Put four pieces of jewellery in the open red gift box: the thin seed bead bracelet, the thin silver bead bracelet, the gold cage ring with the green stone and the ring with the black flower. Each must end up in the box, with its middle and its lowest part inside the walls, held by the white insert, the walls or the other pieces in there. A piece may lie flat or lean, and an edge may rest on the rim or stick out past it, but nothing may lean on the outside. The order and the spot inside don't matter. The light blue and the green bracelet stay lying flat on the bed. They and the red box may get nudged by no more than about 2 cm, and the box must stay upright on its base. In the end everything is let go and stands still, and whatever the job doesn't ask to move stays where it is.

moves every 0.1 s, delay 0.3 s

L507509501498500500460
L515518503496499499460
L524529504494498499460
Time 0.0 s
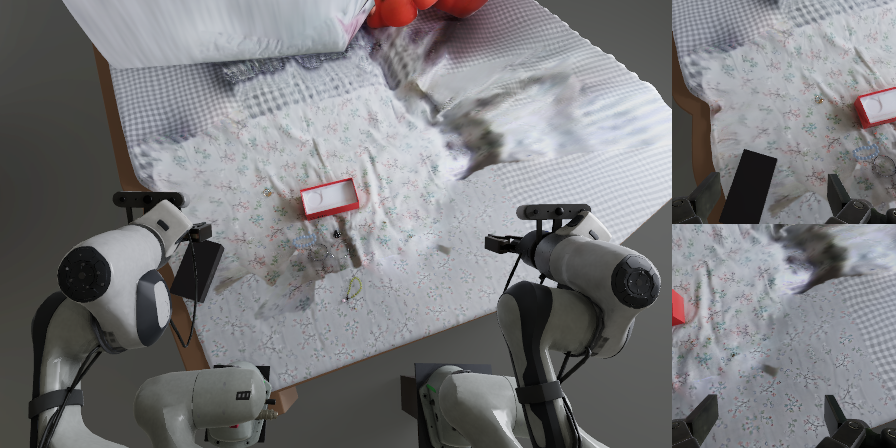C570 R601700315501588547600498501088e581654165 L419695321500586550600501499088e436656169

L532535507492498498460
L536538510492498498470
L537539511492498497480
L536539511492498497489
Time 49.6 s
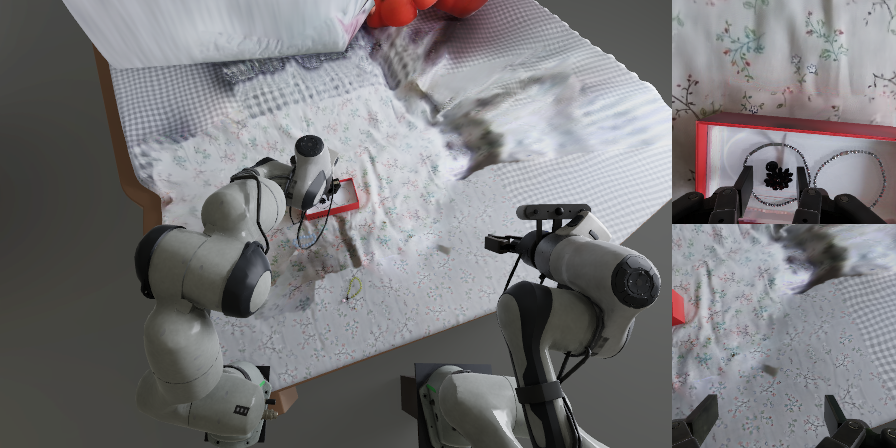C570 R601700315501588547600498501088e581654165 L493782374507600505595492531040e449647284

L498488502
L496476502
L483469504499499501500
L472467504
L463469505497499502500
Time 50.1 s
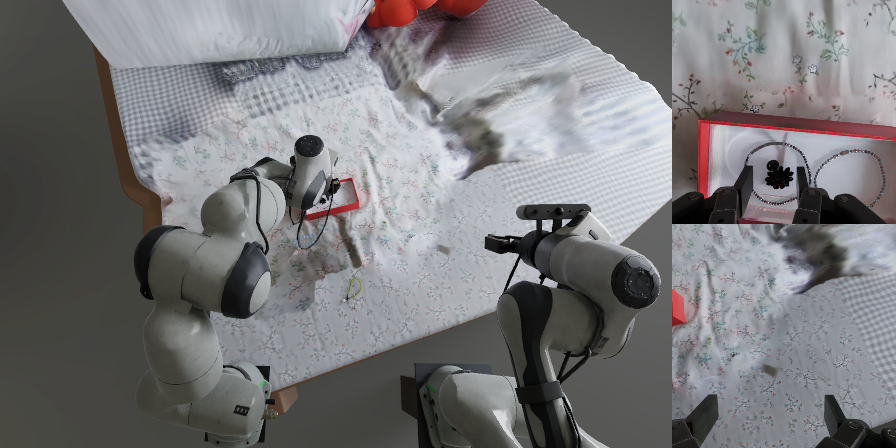C570 R601700315501588547600498501088e581654165 L493781375507600506595492531040e449646283

L471480503
L468492504497500501500
L466500504
L460505506497500501500
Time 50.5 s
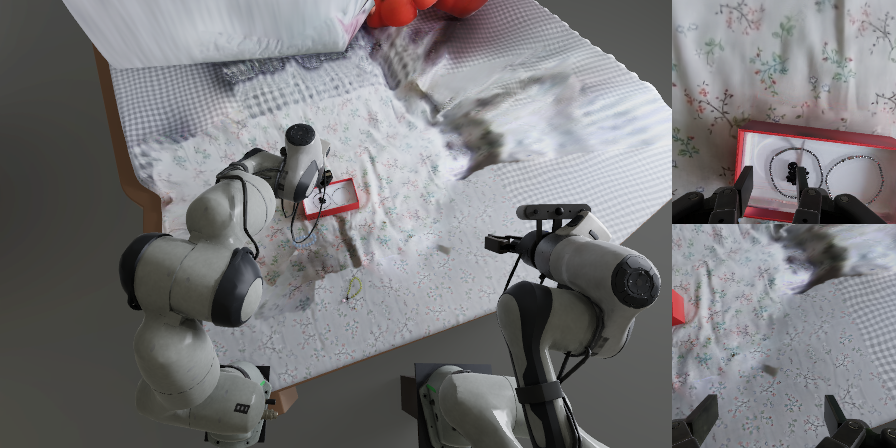C570 R601700315501588547600498501088e581654165 L483770377505600505594494534040e445642279

L467505505
L466506506497500500500
L466508506497501500500
L465509507497501500500
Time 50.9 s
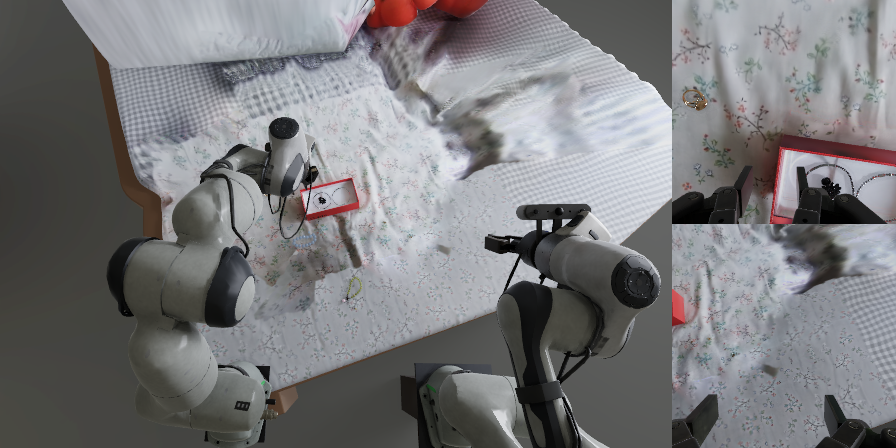C570 R601700315501588547600498501088e581654165 L474770378503600505593496536040e443641278

L465512508497501500500
L469514508497501500500
L475515508497501500500
L484515507497501500500
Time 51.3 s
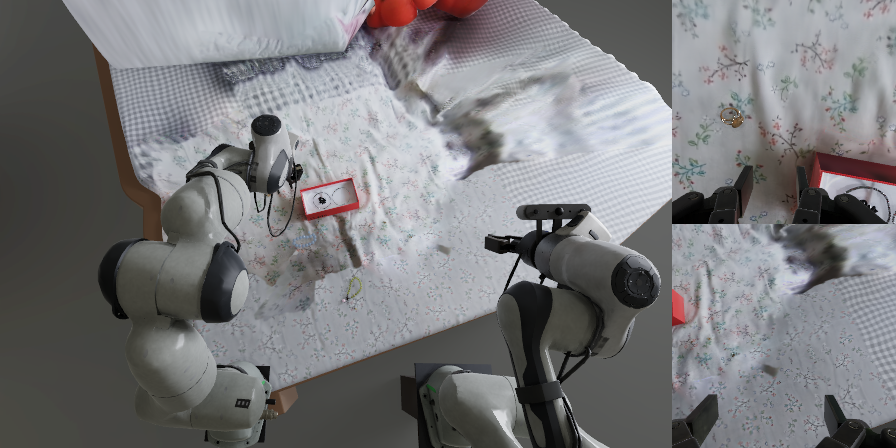C570 R601700315501588547600498501088e581654165 L462771380501600503592498538040e440641279

L489515508497502500500
L491514509498502500500
L491512510498503500500
L491512511498503500500
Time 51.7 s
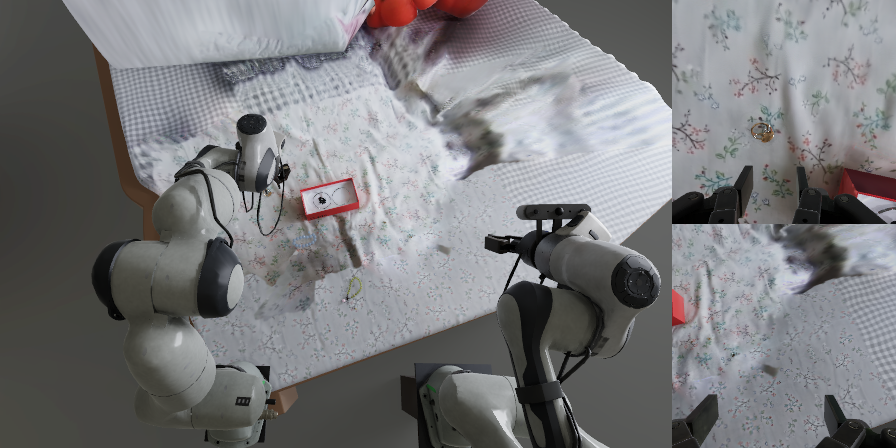C570 R601700315501588547600498501088e581654165 L453773380500600502591499540040e438642280

L491511512498503500500
L494510512498503499500
L494510512498503499500
L494511513
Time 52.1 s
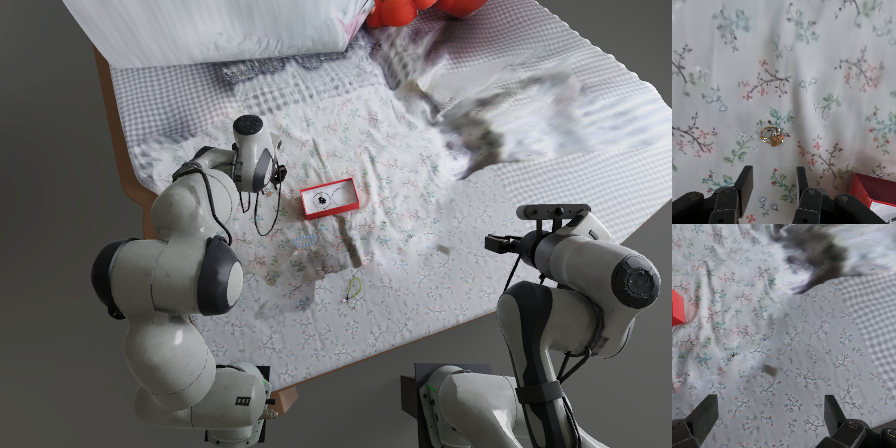C570 R601700315501588547600498501088e581654165 L450774380500600501591500541040e438642281

L495511513
L498510512
L500509512
L501508512
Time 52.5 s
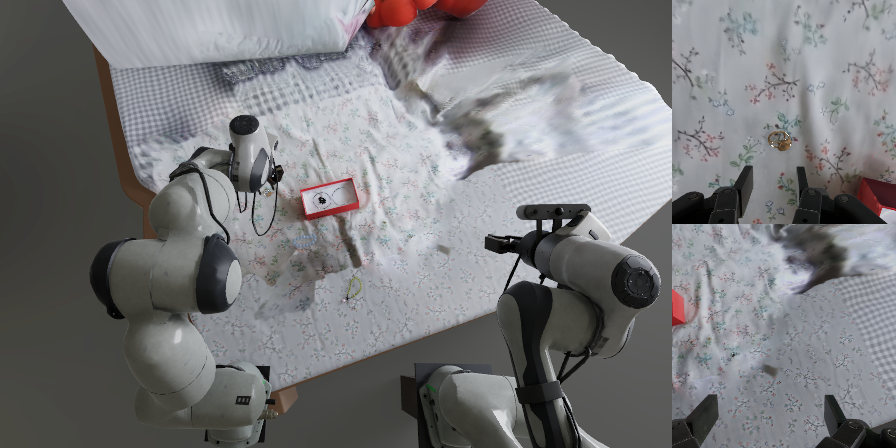C570 R601700315501588547600498501088e581654165 L448775380500600501591500541040e437643281

L502508512
L502508511
L502508511
L502505509
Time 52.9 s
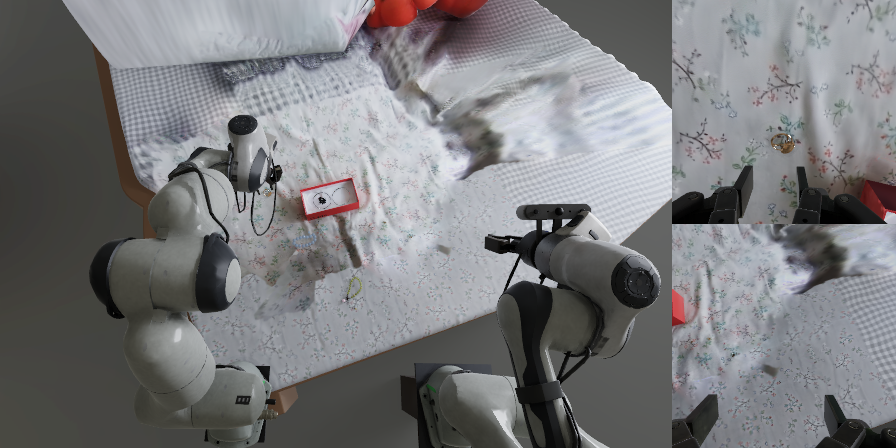C570 R601700315501588547600498501088e581654165 L447775380500600501591500541040e437643282

L502502506
L503499503
L503497500
L502496498
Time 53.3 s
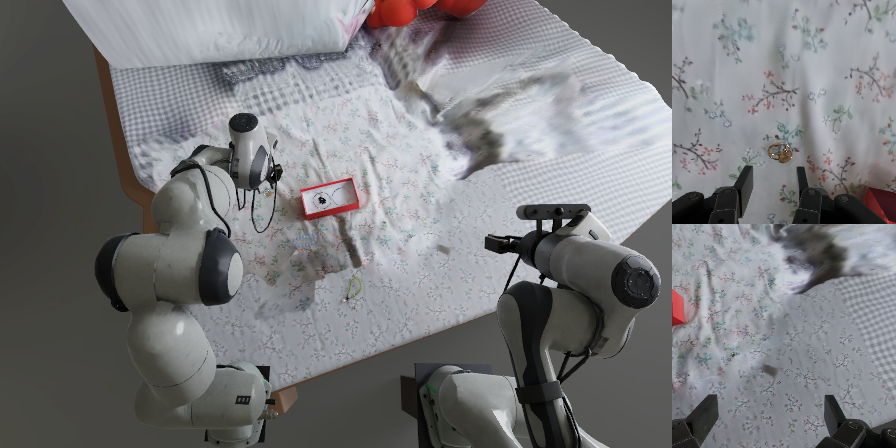C570 R601700315501588547600498501088e581654165 L447778383500600499592500538040e437645284

L501497497
L500497497
L500497497
L500497497
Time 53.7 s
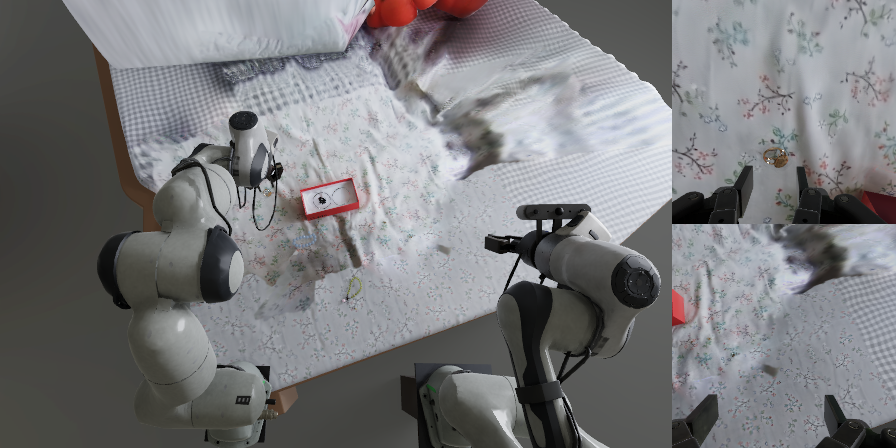C570 R601700315501588547600498501088e581654165 L448778384501600499592500538040e437646285

L499497497
L499497497
L499497497
L500498497
L500499497
L500500496
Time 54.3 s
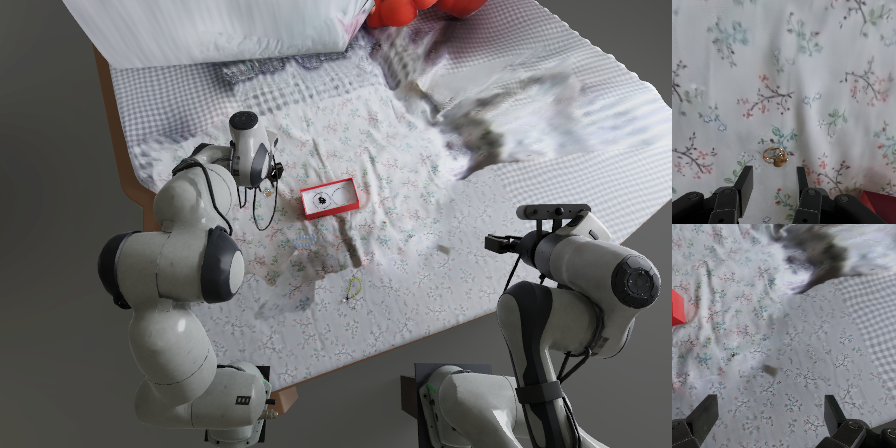C570 R601700315501588547600498501088e581654165 L448778384500600499592500539040e437646285

L500501497
L500501497
hold
hold
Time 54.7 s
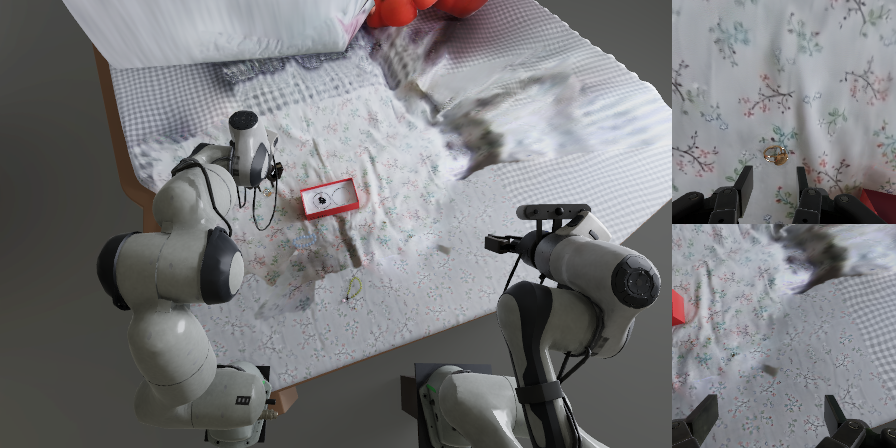C570 R601700315501588547600498501088e581654165 L448777383500600499592500539040e437646285

hold
L500500502
L500500502
L500508502
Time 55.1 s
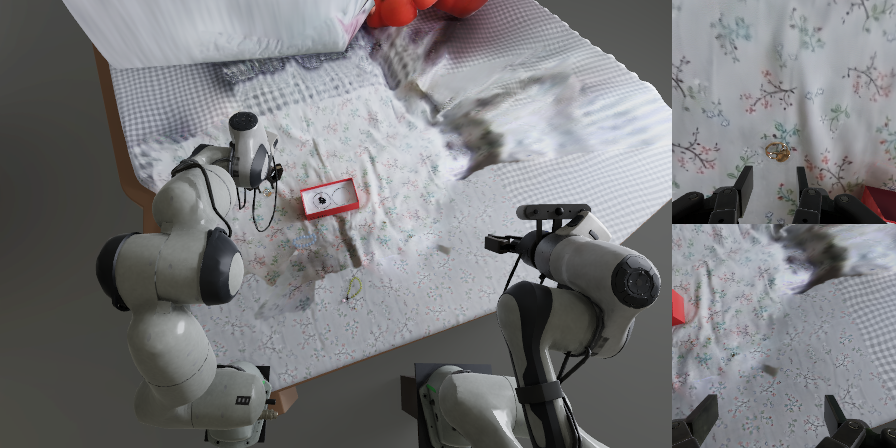C570 R601700315501588547600498501088e581654165 L447777383500600499592500539040e437645284

L500515502
L499522502
L499526502
L499527504
L499524506
L500522507
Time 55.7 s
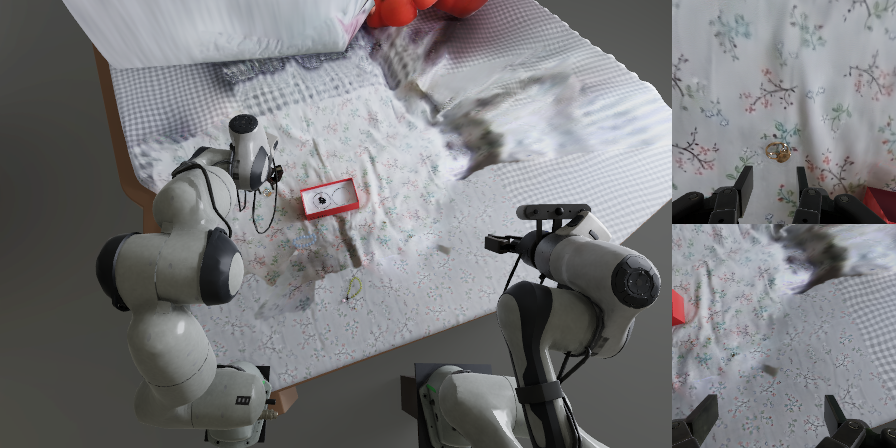C570 R601700315501588547600498501088e581654165 L447779382501600500592500539040e437646285

L500520507
L500519507
L500518507
L500518508
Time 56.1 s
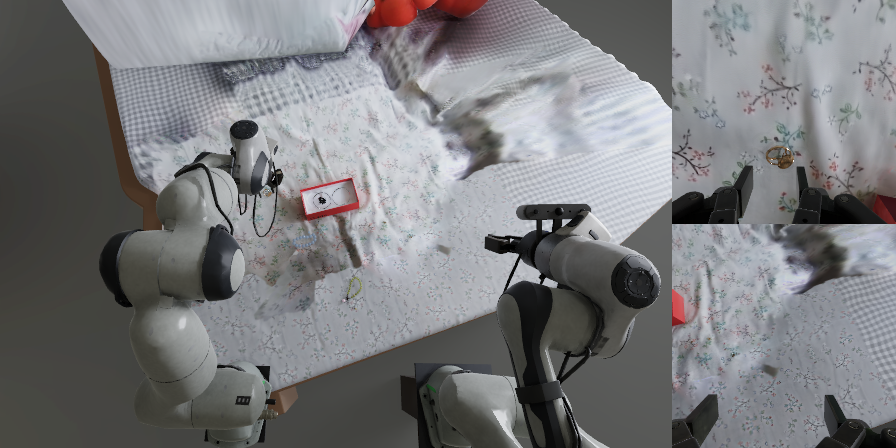C570 R601700315501588547600498501088e581654165 L447784381501600500592500539040e437647286

L500517508
L500515508
L500513508
L500511508
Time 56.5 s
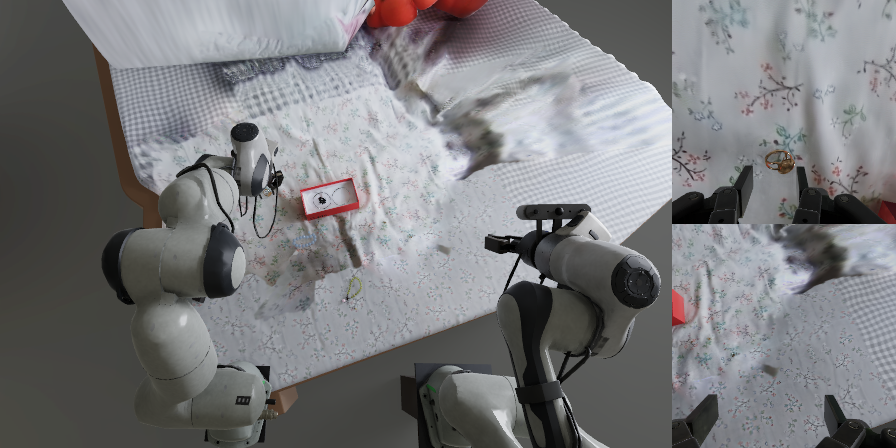C570 R601700315501588547600498501088e581654165 L447786381501600500592499539040e437648287

L501510508
L501509508
L501506508
L500503506
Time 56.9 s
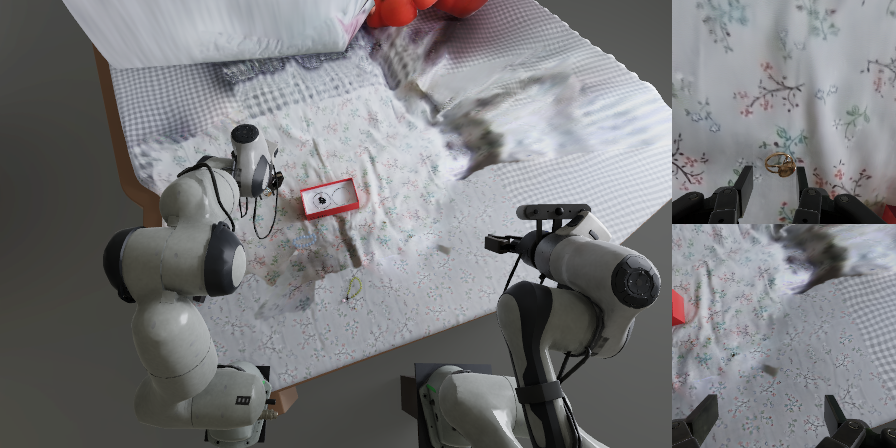C570 R601700315501588547600498501088e581654165 L447788381501600500592499539040e437649288

L499501504
L499499501
L499498499
L499498498
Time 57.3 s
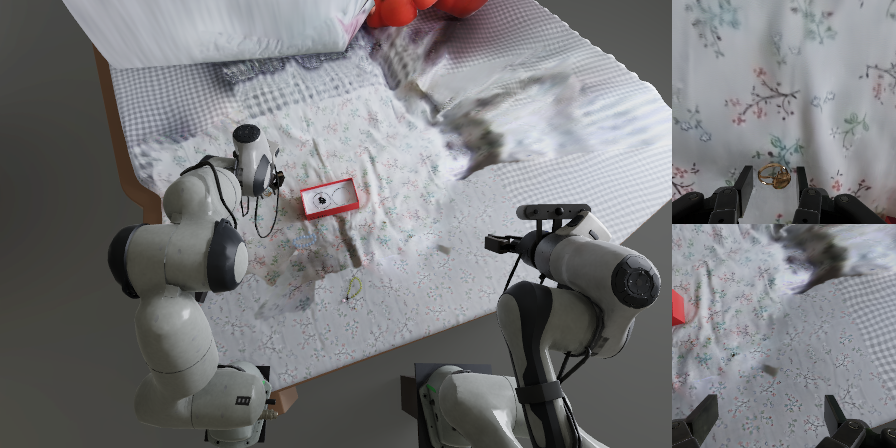C570 R601700315501588547600498501088e581654165 L447790384501600500592499539040e437651290

L499498497
L499498497
L499498497
L499498497
L499498497
L499498497
L499498498
L499498498
L499498498
L499498498500500501460
L499498499500500501460
L499498499500499501461
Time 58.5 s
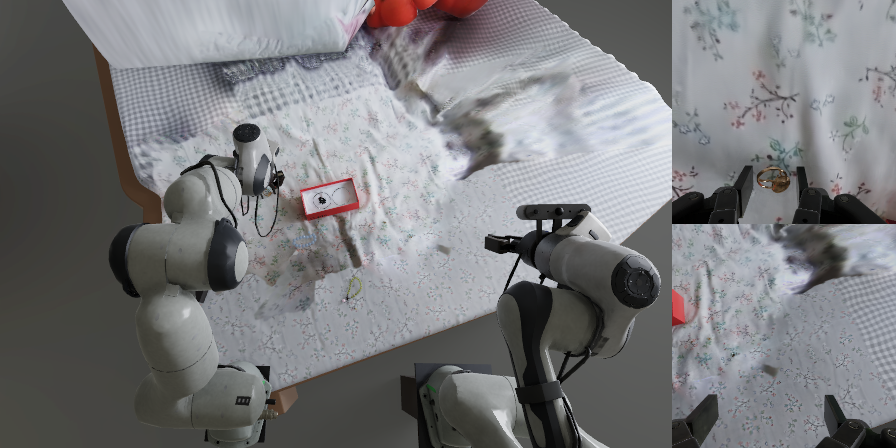C570 R601700315501588547600498501088e581654165 L447790384501600499592499539040e437651291

L500499498500499501474
L500500498500499500474
L500500498500499500474
hold
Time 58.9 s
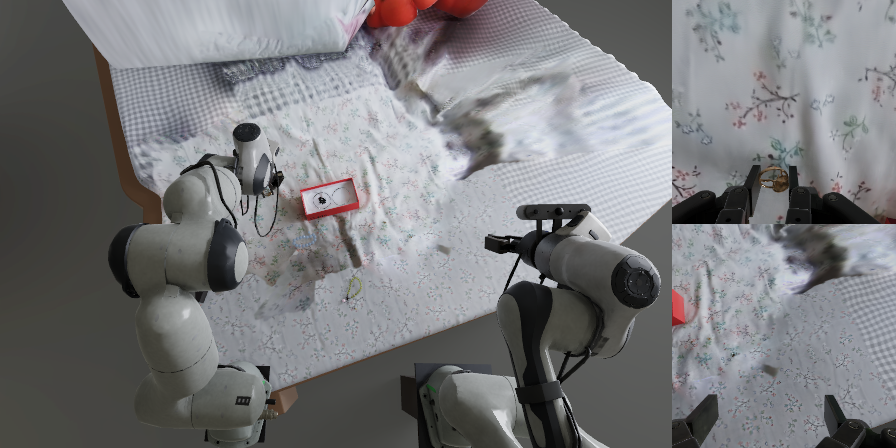C570 R601700315501588547600498501088e581654165 L447789384500600499592500538027e437651290

hold
hold
hold
L500491500
L500483501
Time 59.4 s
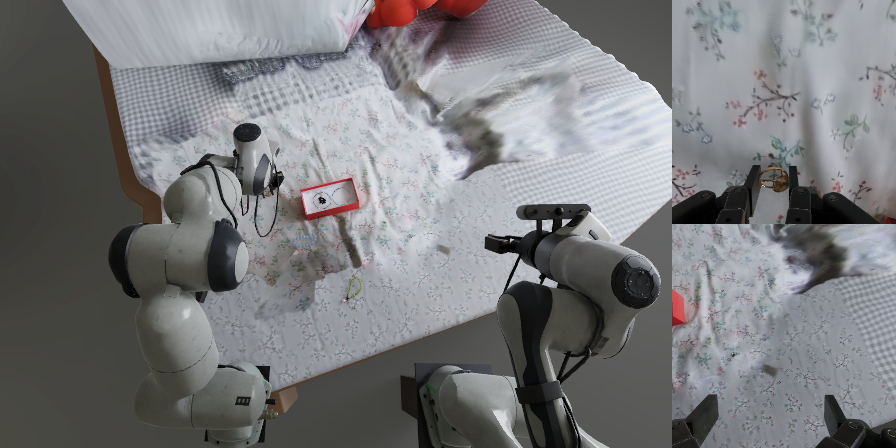C570 R601700315501588547600498501088e581654165 L447790383500600499592500538027e437651290

L505467500
L510454498
L523449496501500499490
L534450494502500497490
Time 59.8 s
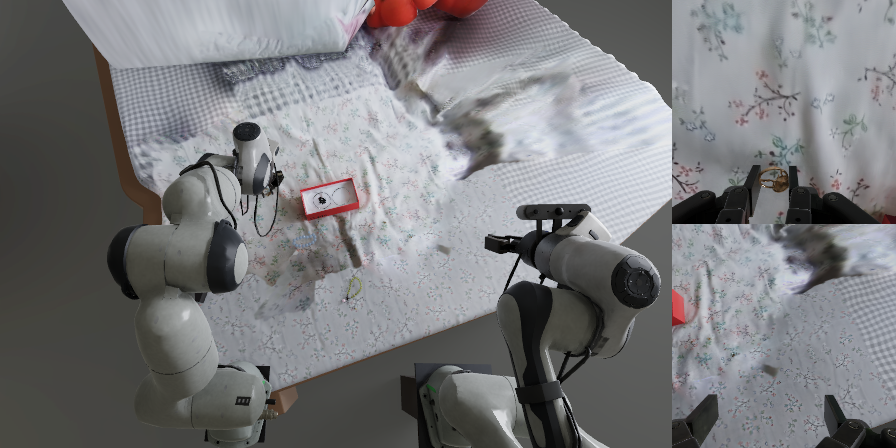C570 R601700315501588547600498501088e581654165 L447786383500600499592500539027e438649288

L534463493502500497490
L530476492501500497490
L519490494500500497490
L511499497499499497490
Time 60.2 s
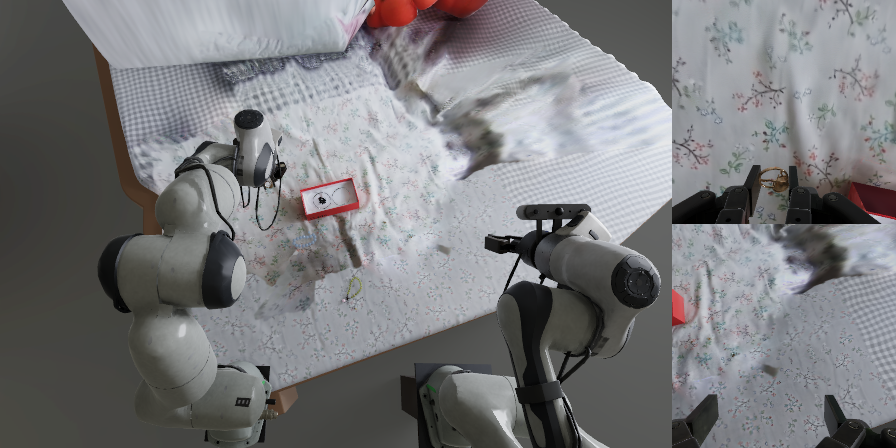C570 R601700315501588547600498501088e581654165 L452773383500600501592500539027e439644283

L506503499499499497490
L505503500499499497490
L505503501499499497490
L505502502499499497490
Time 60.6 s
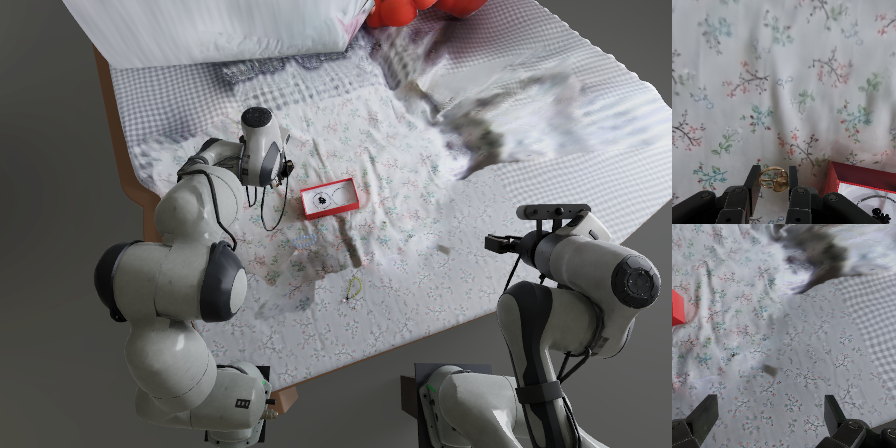C570 R601700315501588547600498501088e581654165 L457768382500600502592499538027e440641278

L506502502499499497490
L505502502
L504502503
L502502503
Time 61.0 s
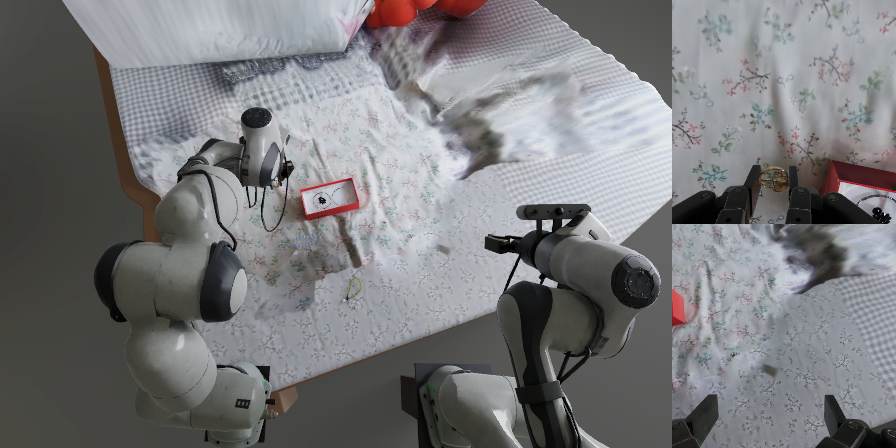C570 R601700315501588547600498501088e581654165 L457768381500600502592499539027e440641278

L501502503
L501502503
L501502504
L501502504
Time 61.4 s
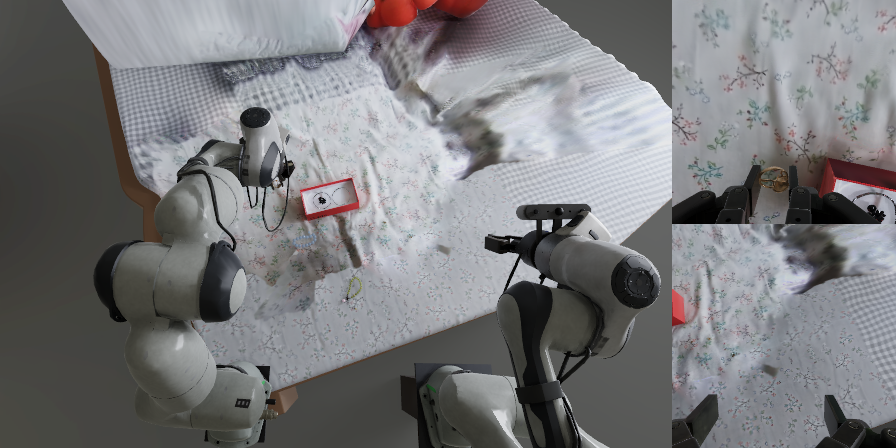C570 R601700315501588547600498501088e581654165 L458768381502600501591498540027e440641279

L501501503
L500501502
hold
hold
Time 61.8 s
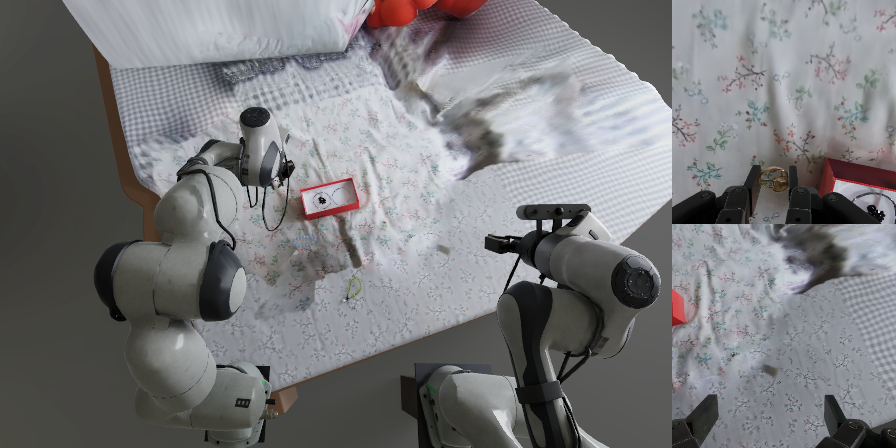C570 R601700315501588547600498501088e581654165 L458768381502600501592497540027e440641279

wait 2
L512499499
L524499498501500499490
L537499497
L546500496502499499490
L551501496
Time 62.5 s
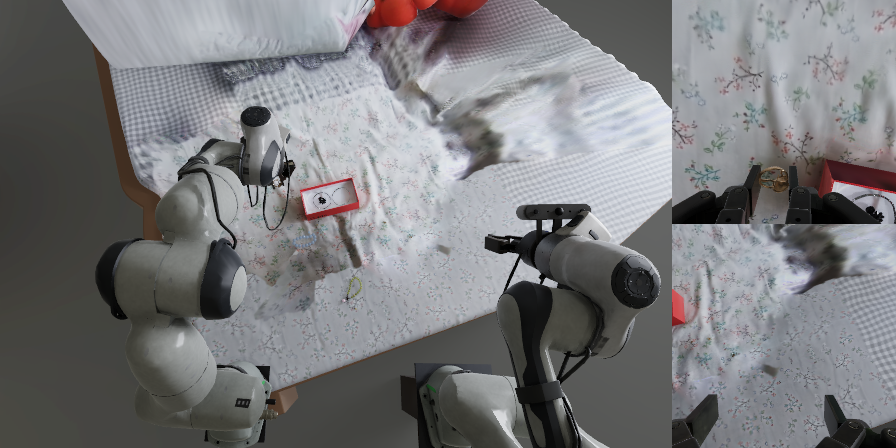C570 R601700315501588547600498501088e581654165 L459768382503600501592497539027e440642280

L538501498502498500490
L537502500503498500490
L537502501503497499490
L542502501503497499490
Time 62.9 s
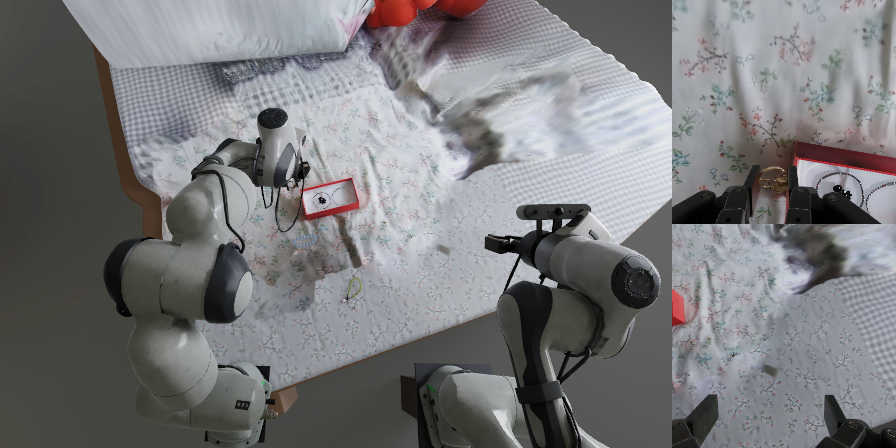C570 R601700315501588547600498501088e581654165 L472768380504600501593496537027e442642279

L534502501502497500490
L537502501503497500490
L539502501503497500490
L540502501503497500490
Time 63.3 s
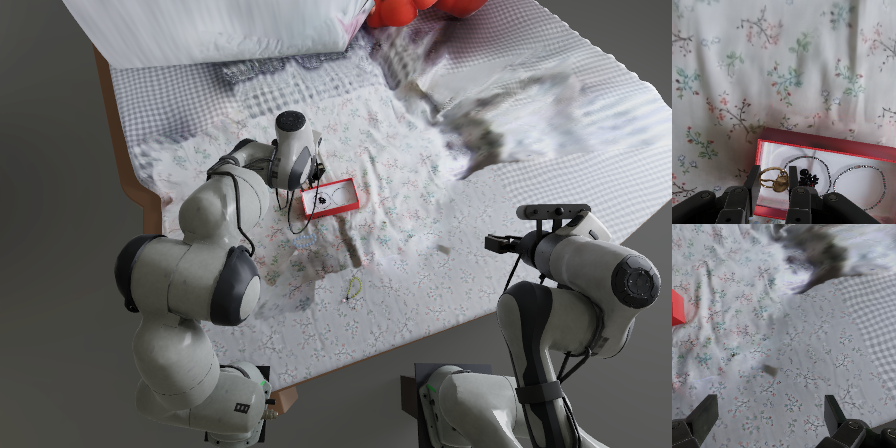C570 R601700315501588547600498501088e581654165 L483768379506600502593494537027e446643280

L544506501503498500490
L543509501503498500490
L535510502503498500490
L526515503503498501490
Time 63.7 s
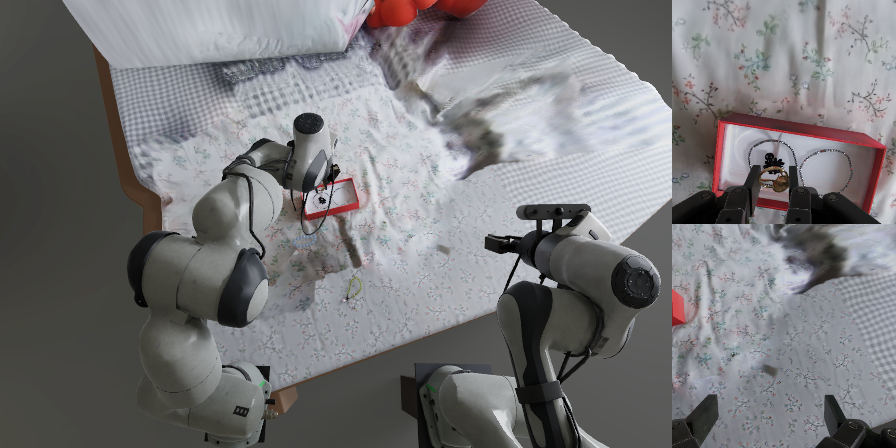C570 R601700315501588547600498501088e581654165 L496768378507600503592492537027e449644281

L519517505503498501490
L514518505503497502490
L510514505503498502490
L507513505503498502490
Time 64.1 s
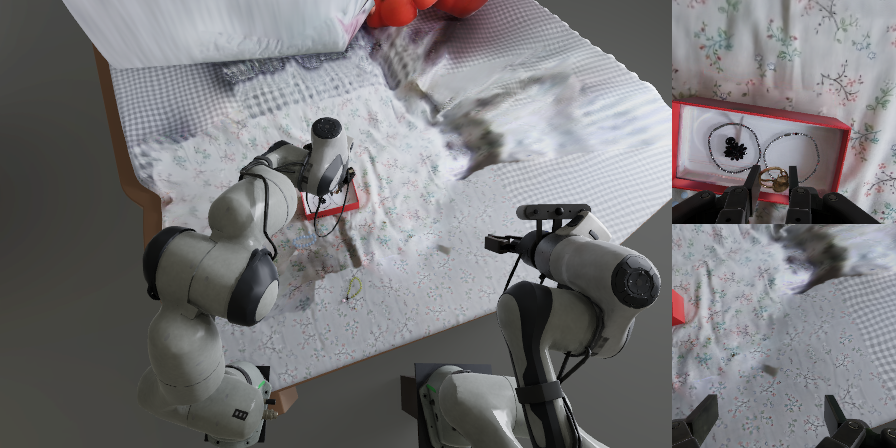C570 R601700315501588547600498501088e581654165 L505771377508600503592491537027e453646282

L504511506503498502490
L503510506503498503490
L502510505503498503490
L502509505503498503490
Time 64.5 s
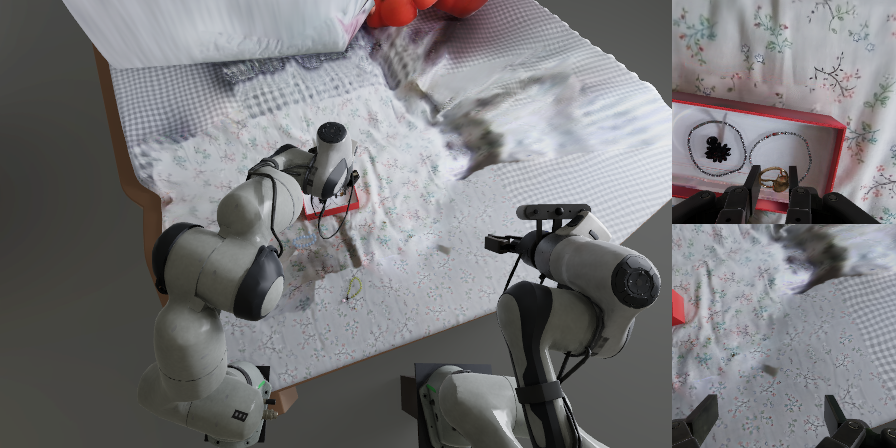C570 R601700315501588547600498501088e581654165 L508775377509600503592491538027e454649285

L501509505504499503490
L501509505504499503490
L500507505504499503490
L499505505504499503490
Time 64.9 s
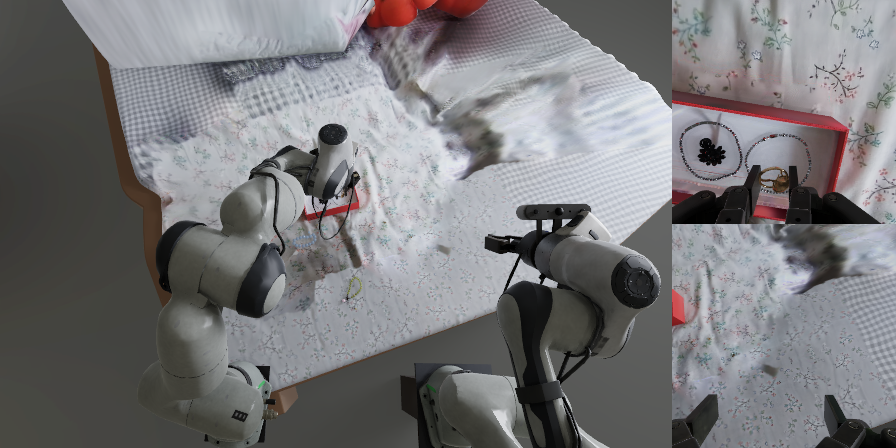C570 R601700315501588547600498501088e581654165 L509778377509600502592491538026e455650286

L499503505504499503490
L499502505504499503490
L499501505504499503490
L499501505504499503490
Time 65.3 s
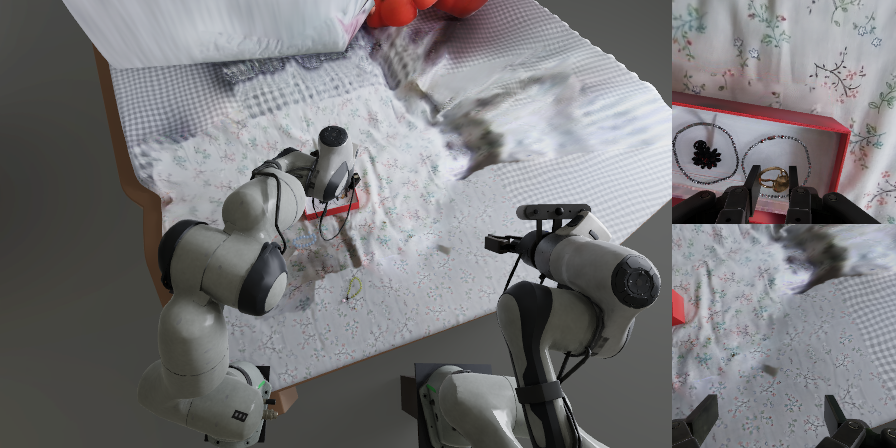C570 R601700315501588547600498501088e581654165 L509779377509600502592490538026e455651287

L498501504503499503490
L498501502
L498501501
hold
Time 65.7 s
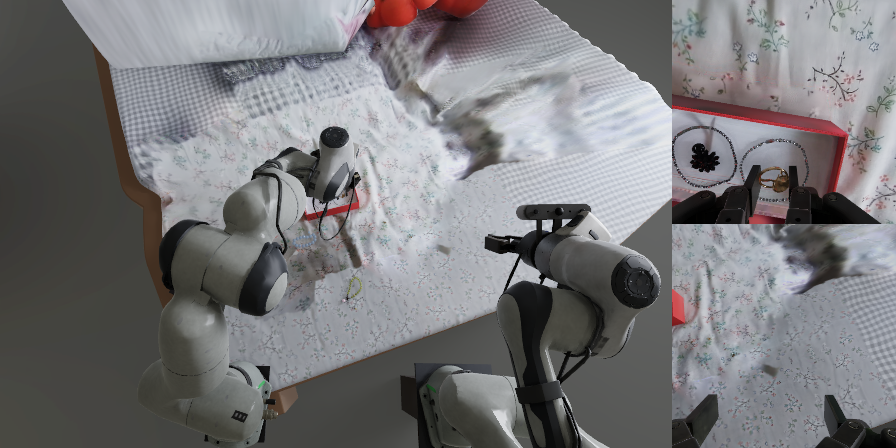C570 R601700315501588547600498501088e581654165 L510779378508600505592491539026e456651287

hold
hold
hold
hold
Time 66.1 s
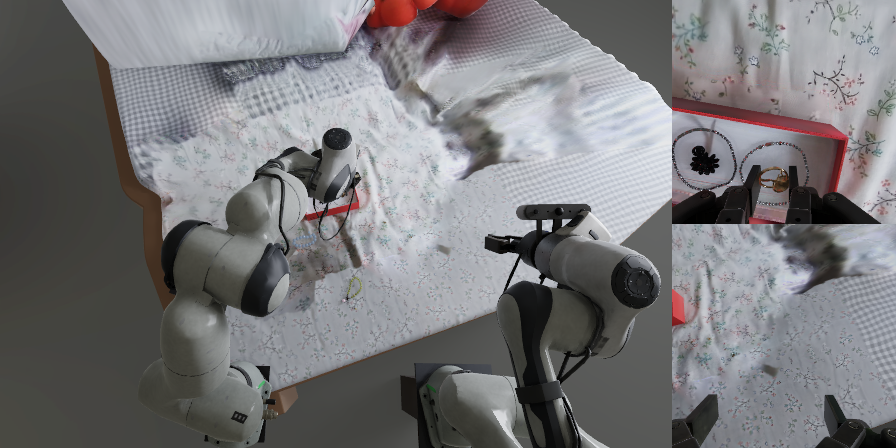C570 R601700315501588547600498501088e581654165 L509780378507600505592492539026e456651286

hold
L500500499500500500514
L500500499500500500514
L500500499500500500514
L500500499500500500509
hold
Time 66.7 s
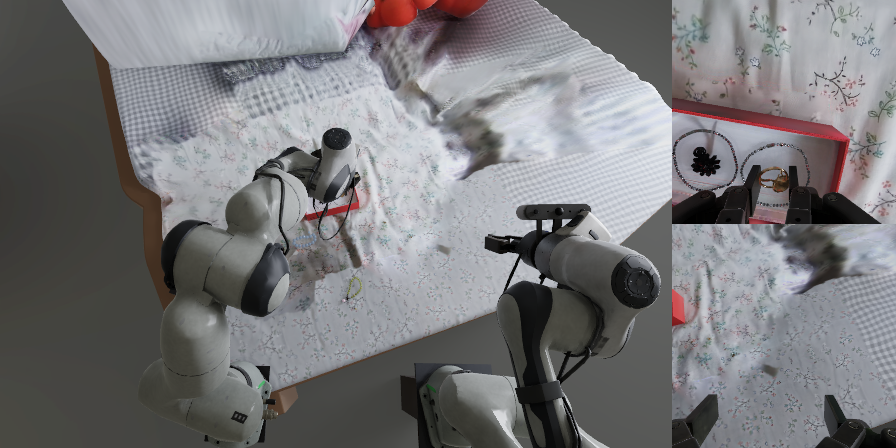C570 R601700315501588547600498501088e581654165 L509780378506600506592492539031e456651286

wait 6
L500491499
L500483499
L499464497
L498446494
L495434485
L492429477
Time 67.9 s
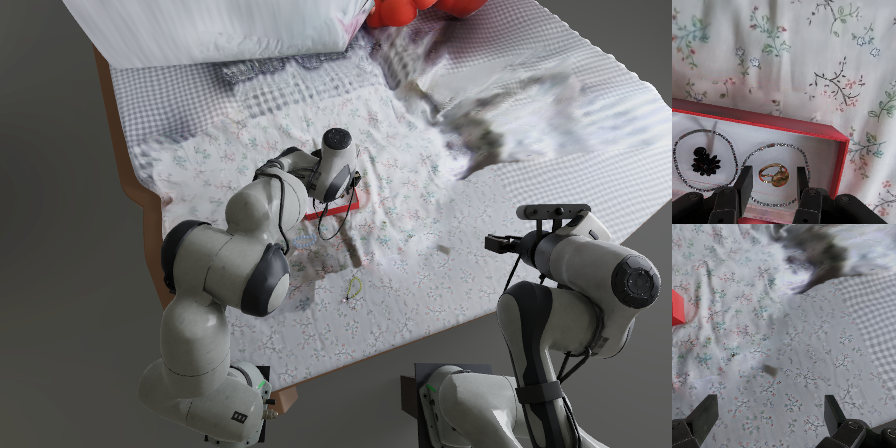C570 R601700315501588547600498501088e581654165 L509779379507600506592492539040e456650285

L491441473
L490457471
L492476475497499499500
L494489481497499498500
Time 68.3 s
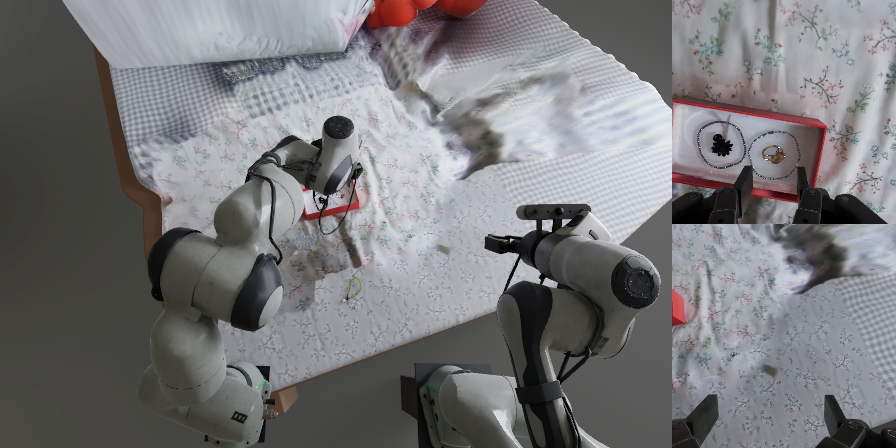C570 R601700315501588547600498501088e581654165 L509763378506600508592492538040e454645280

L497495486497499498500
L499497489497499498500
L500495491497499497500
L500494492497499497500
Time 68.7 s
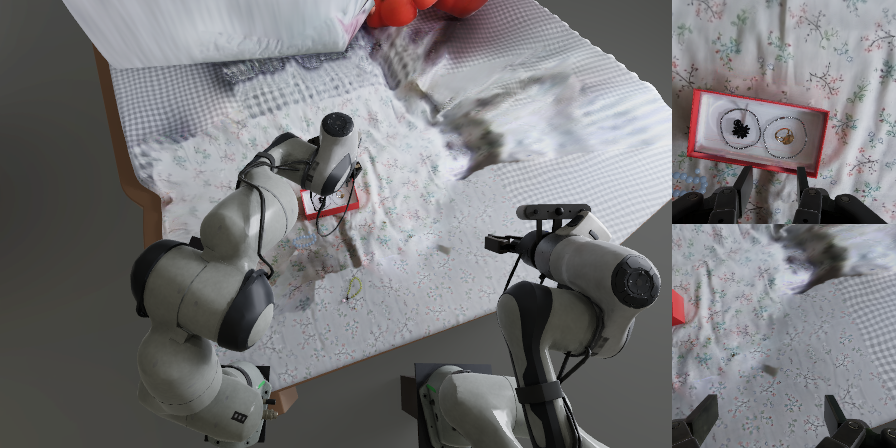C570 R601700315501588547600498501088e581654165 L507756374504600508592493538040e452640273

L500494493497499497500
L499494494
L500495495
L500497497
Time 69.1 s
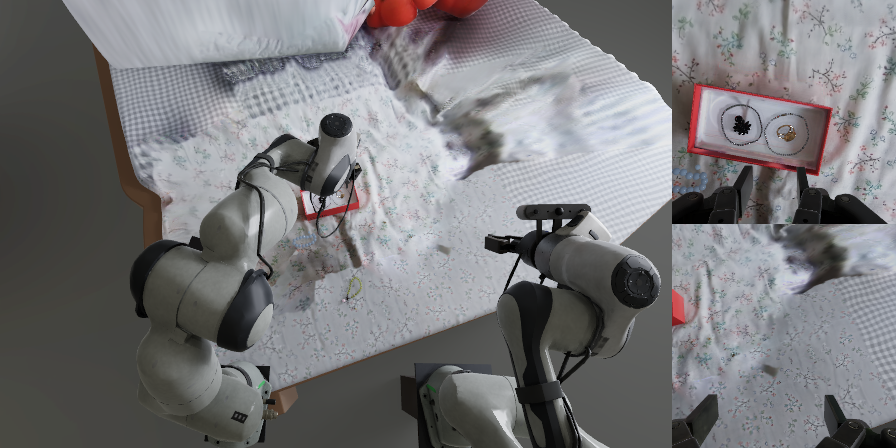C570 R601700315501588547600498501088e581654165 L507756373506600506591492540040e452640273

hold
hold
L500502501
L500502501
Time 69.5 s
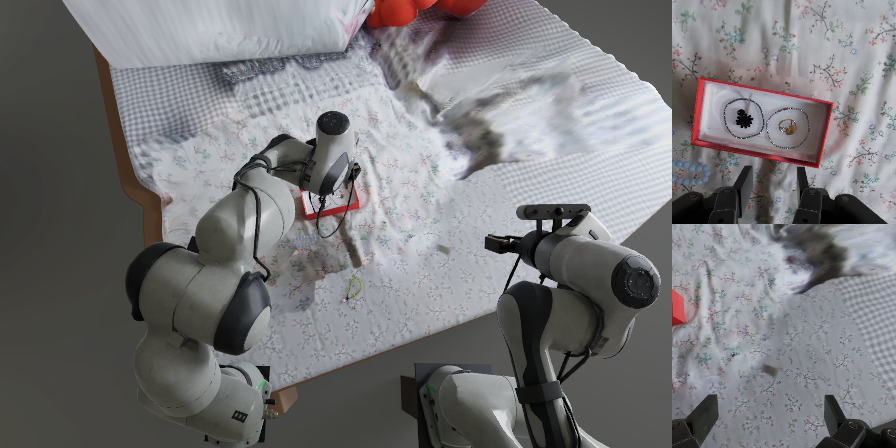C570 R601700315501588547600498501088e581654165 L507754371507600505591492540040e451639272

hold
hold
L501501502
L501501502
